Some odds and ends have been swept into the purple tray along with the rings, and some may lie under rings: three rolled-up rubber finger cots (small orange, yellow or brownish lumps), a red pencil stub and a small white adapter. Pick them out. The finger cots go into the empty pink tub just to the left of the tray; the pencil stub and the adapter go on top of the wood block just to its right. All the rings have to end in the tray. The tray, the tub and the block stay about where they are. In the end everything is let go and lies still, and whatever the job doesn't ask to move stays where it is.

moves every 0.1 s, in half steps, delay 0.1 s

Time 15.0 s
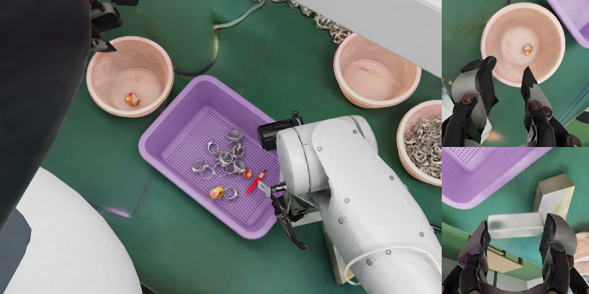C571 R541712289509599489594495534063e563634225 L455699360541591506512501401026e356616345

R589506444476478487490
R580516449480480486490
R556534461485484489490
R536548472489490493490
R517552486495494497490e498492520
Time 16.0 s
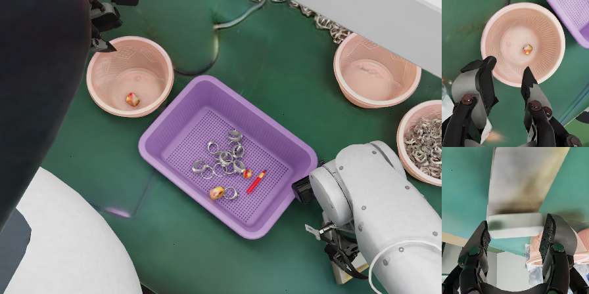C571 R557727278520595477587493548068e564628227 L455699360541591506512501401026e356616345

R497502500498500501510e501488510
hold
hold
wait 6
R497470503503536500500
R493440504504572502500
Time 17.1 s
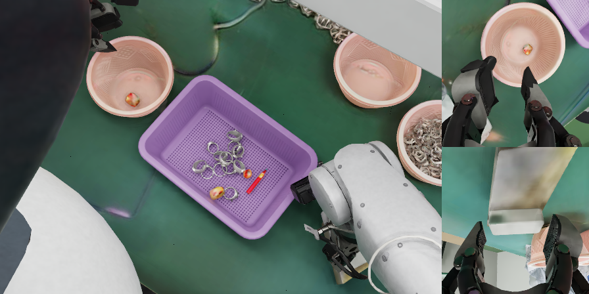C571 R555725278518595474592494539074e564626228 L455699360541591506512501401026e356616345

R476430531515592503460
R456438547521602503460
R437464556524594501460e500494497
R431488561526586497470e498508504
R426500557523570493482
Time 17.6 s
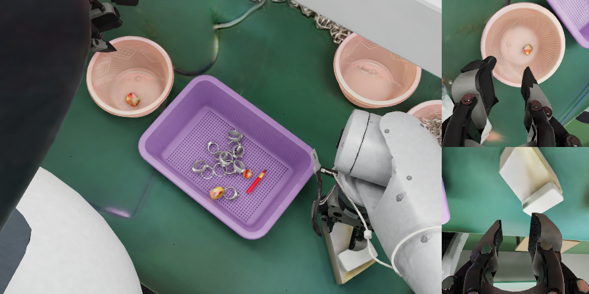C571 R545714289499599486588495454022e565623227 L455699360541591506512501401026e356616345

R423500552517536501492
R445502534512532498500
R458506543513534484500
R451510557516542476500e452386617
R438518563515526474500e444426620
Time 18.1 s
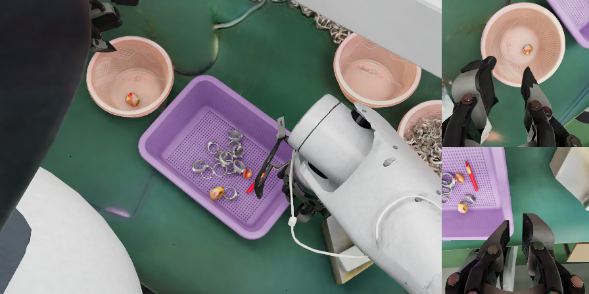C571 R528715302497600501571503430014e560615241 L455699360541591506512501401026e356616345

R434528564515512474500e439460617
R434532555512482480500e436472607
R441530542507456489500
R474516522503472495500
R494504505500492497500
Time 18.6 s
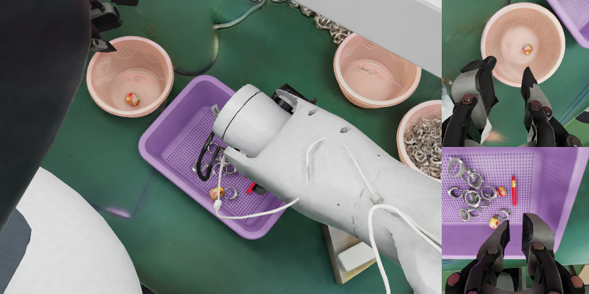C571 R516720312507599509580500441014e551609257 L455699360541591506512501401026e356616345

Re495492504
hold
hold
hold
hold
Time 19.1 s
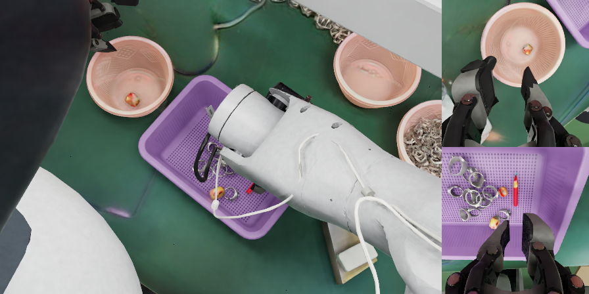C571 R517720312507599509580499441014e549609259 L455699360541591506512501401026e356616345

R500522503
R500544506
R499564498498502501500
R497568497e476526528
R499562496e473520530
R502552499
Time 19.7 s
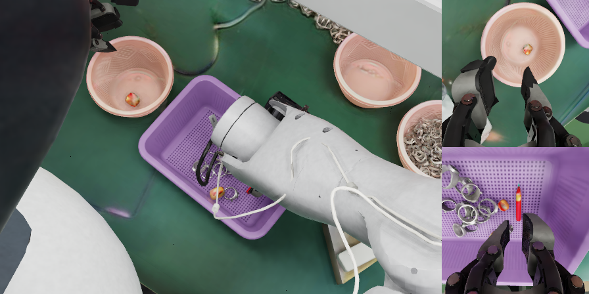C571 R517733313506599510580501440014e547615262 L455699360541591506512501401026e356616345

R499540498
R497532497
R497516497500500500485
R500506497500500500485e491496508
R499502498500500500494e492492506
